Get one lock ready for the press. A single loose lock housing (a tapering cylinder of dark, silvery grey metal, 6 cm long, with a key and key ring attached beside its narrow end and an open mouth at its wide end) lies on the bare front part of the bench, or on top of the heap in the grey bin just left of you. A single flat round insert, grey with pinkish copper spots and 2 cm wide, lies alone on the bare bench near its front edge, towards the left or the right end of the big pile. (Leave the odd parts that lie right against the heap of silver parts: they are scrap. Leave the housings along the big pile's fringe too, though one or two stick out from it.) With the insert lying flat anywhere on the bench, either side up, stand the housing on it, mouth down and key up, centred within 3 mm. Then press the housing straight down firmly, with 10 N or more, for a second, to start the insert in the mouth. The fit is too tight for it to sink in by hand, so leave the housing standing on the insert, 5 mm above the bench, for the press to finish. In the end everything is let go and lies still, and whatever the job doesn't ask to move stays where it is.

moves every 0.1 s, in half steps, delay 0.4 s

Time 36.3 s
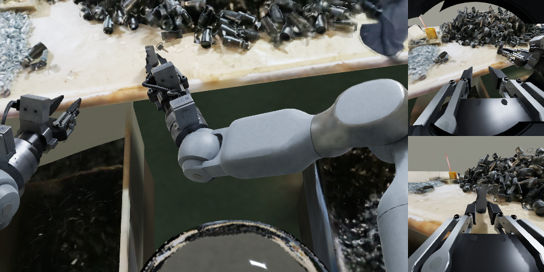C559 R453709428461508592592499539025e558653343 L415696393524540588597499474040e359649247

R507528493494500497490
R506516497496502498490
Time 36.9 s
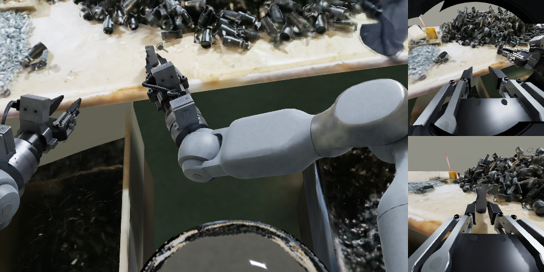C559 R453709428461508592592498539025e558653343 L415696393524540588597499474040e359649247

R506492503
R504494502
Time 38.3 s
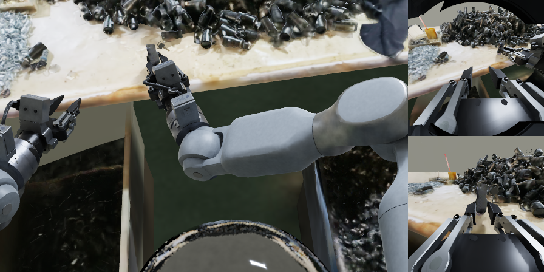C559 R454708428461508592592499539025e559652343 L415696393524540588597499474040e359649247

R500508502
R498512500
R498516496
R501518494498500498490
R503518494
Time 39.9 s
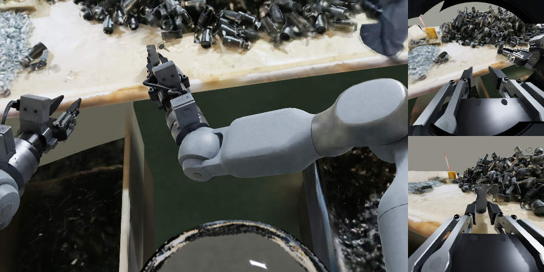C559 R454709428462508592592499538025e558653343 L415696393524540588597499474040e359649247

R503530490
R503530490
R505530491
R505530491
R503530490
R503530490
R505530491
R505530491
R503530490
R503530490
R505530491
R503516494498500498490
R500504498502500500490
R500504498
R500502498
R500502498498500500522
R500504500498500500522
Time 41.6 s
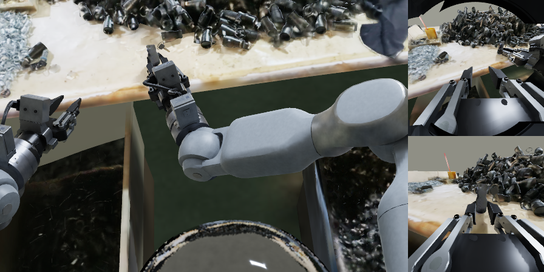C559 R454709428462508592592498538025e558653343 L415696393524540588597499474040e359649247

R500504500500500500519
R500502500500500500506
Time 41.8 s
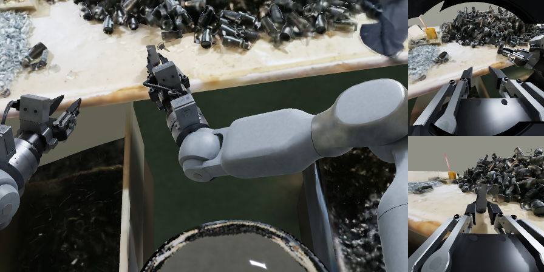C559 R454709428462507592592498539025e558653343 L415696393524540588597499474040e359649247

hold
hold
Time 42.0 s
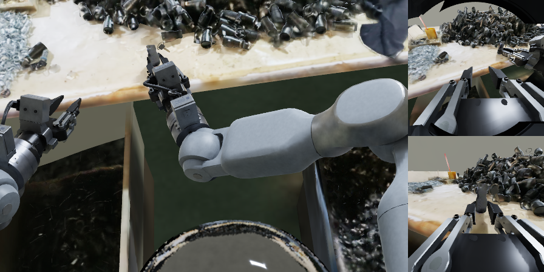C559 R454709428462508592592498539026e558653343 L415696393524540588597499474040e359649247

hold
hold
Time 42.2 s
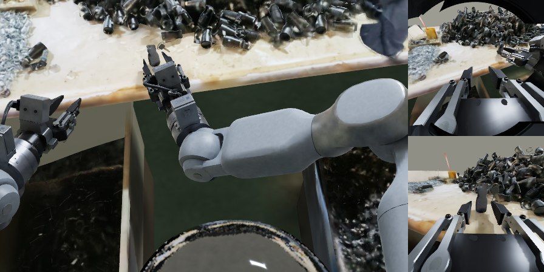C559 R454710428461508592592498539045e558653343 L415696393524540588597499474040e359649247

R506500487
R511498471
R515490455
R516482452
R513482455
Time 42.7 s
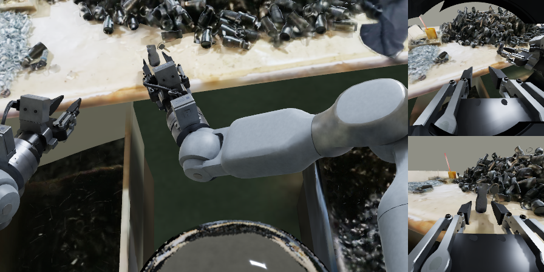C559 R454710428462508592592498539046e558653343 L415696393524540588597499474040e359649247

R507490473e518500498
R512478465e527494497
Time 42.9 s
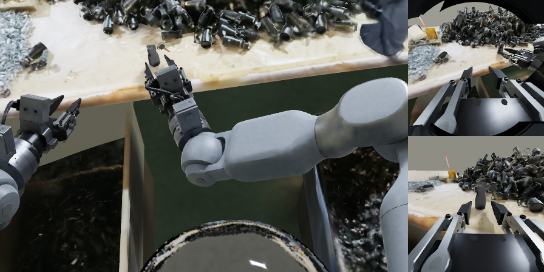C559 R456710425462508592592498538046e560652343 L415696393524540588597499474040e359649247

R522462452
R508470463
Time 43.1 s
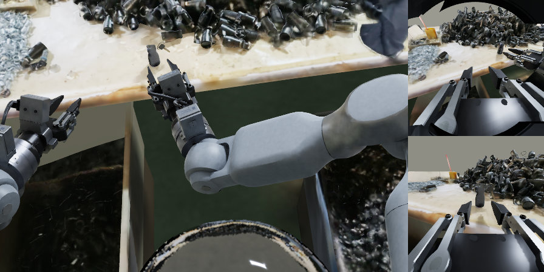C559 R458708420462508592592498538046e562650343 L415696393524540588597499474040e359649247

R498486484
hold
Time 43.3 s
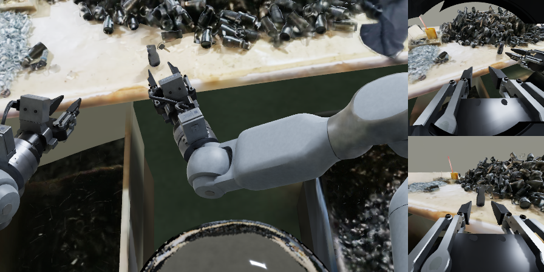C559 R459706418462508592592498538046e565649343 L415696393524540588597499474040e359649247

hold
hold
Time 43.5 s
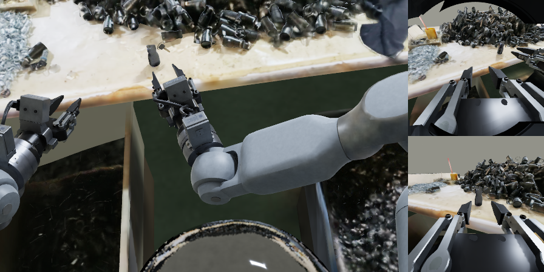C559 R461703413462508592592498538046e567648342 L415696393524540588597499474040e359649247

hold
hold
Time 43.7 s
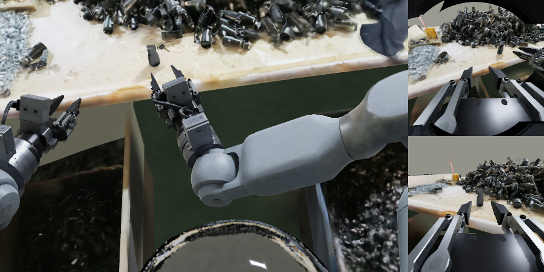C559 R461702412461508592592499539046e568647342 L415696393524540588597499474040e359649247

hold
hold
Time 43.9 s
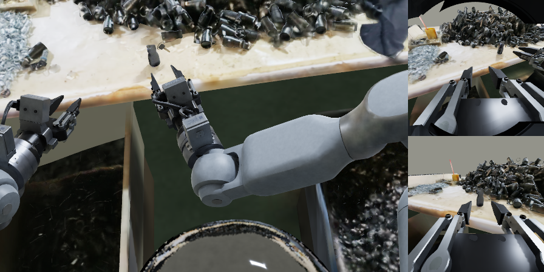C559 R461702412461508592592499539046e568647342 L415696393524540588597499474040e359649247

hold
hold
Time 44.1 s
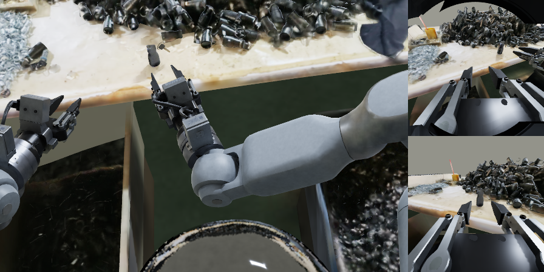C559 R461702412462508592592499539046e568647342 L415696393524540588597499474040e359649247

hold
hold
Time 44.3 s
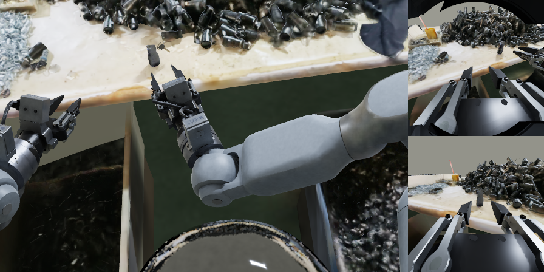C559 R461702412462508592592498539046e568647342 L415696393524540588597499474040e359649247

hold
hold
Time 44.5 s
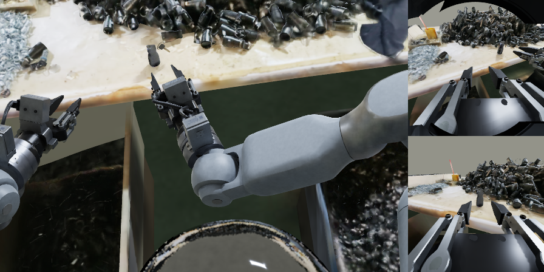C559 R461702412462508592592498539046e568647342 L415696393524540588597499474040e359649247

done
